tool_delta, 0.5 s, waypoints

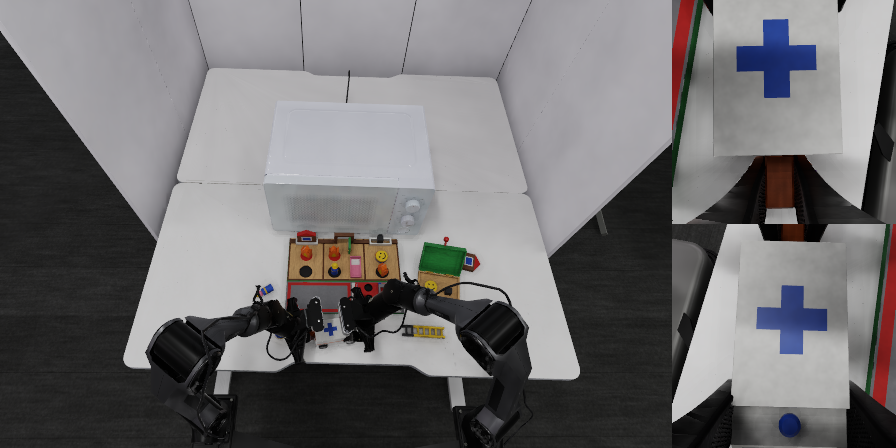R 52 1028 311, -51 86 -9, -18 0 98, 54. L -47 1037 294, 38 92 7, 17 0 -99, 14. Camera 1073, 2 85 52, 100 -2 0

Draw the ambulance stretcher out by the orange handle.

R498500501500499500488 L467500487500500500489
